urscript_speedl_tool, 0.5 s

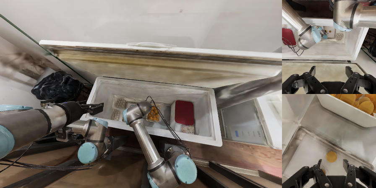R -184 1357 251, 0 100 0, 33 0 -94, 64. L -262 403 120, 7 87 49, -99 0 14, 87. Camera 1448, -7 92 38, 100 8 0

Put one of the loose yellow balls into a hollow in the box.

speedl(in_tool([0.000, 0.002, 0.094, 0.00, 0.00, 0.00]), a=5) # right
rq_move(68) # right
speedl(in_tool([0.000, 0.000, 0.000, 0.00, 0.00, 0.00]), a=5) # left
rq_move(1) # left
